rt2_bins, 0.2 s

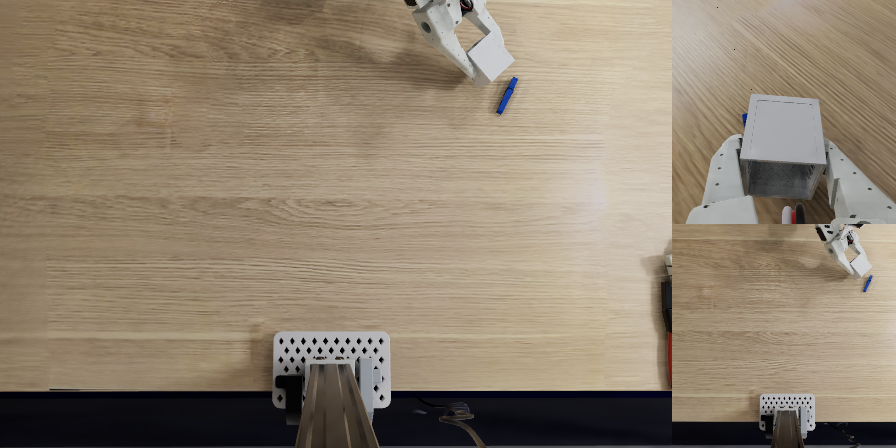R 175 161 54, 63 55 -55, 69 -72 7, 39. Camera 492 -1 777, -16 1 -99, -3 100 1

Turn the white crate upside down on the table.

0 133 115 126 133 122 111 255
